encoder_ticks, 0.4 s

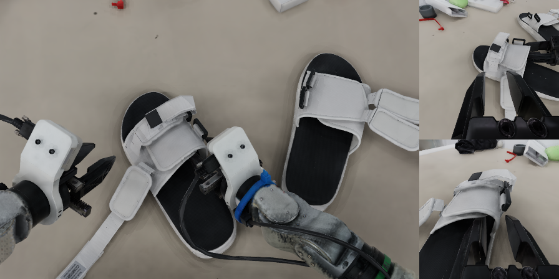R joints -42 -26 40 1 46 26 -13, 377 16 39, 77 53 -35, 56 -83 -2, 27. L joints -66 88 -72 -12 -87 9 -10, 347 145 112, 68 -55 -49, -62 -78 1, 27. Camera 83 28 661, 45 -4 -89, -8 -100 0
1573,1753,2505,2064,2577,2338,1899,27,1301,3052,1226,1906,1058,2155,1940,27

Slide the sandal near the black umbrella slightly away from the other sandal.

1563,1758,2508,2077,2573,2337,1904,10,1301,3052,1226,1906,1058,2155,1940,28
